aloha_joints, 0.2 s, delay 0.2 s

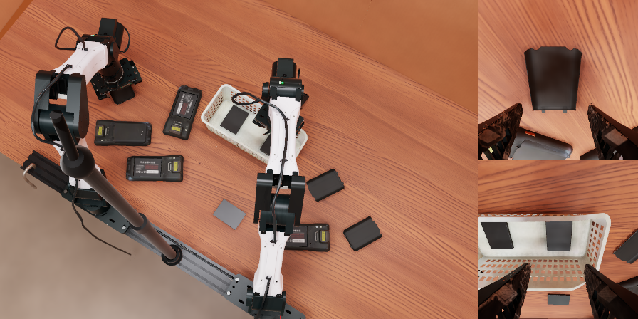R joints 27 128 115 -78 0 28, 386 -54 116, 0 0 -100, -2 -100 0, 59. L joints 24 106 65 -47 -1 -33, 296 386 40, 3 2 -100, 84 -54 1, 78. Camera -54 -205 1394, 24 15 -96, 52 -85 0
[0.426, 1.855, 1.143, -0.826, -0.011, -0.570, 0.81, 0.474, 2.229, 2.004, -1.356, -0.007, 0.484, 0.61]

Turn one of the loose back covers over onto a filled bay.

[0.429, 1.890, 1.138, -0.822, -0.008, -0.585, 0.82, 0.474, 2.229, 2.004, -1.356, -0.007, 0.484, 0.60]
